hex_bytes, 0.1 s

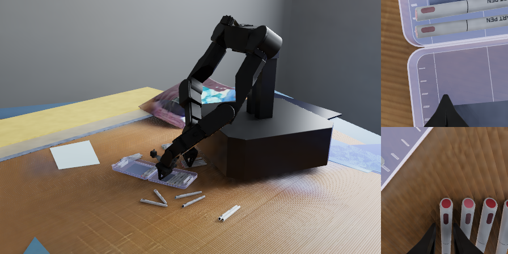R -6 860 1779, 1 100 0, -34 0 94, 19. L -150 866 1635, -39 90 18, 53 6 85, 0. Camera 881, 0 34 94, 100 0 0

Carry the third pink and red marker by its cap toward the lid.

7E1805816800800800D10800800800800800800FFF
